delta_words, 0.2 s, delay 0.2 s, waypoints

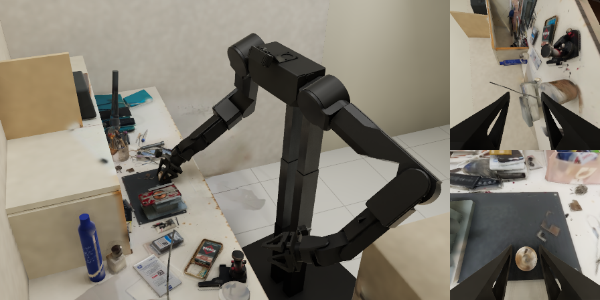R -275 1236 1601, -67 70 -25, -35 0 94, 46. L 130 1046 991, -89 34 30, 32 94 -11, 54. Base. Camera 1261, 0 56 83, 100 0 0

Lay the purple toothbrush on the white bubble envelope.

R right 1 up 1 away 1 cw 1 tipright 1 open 4 L right 0 cw 1 B500500500
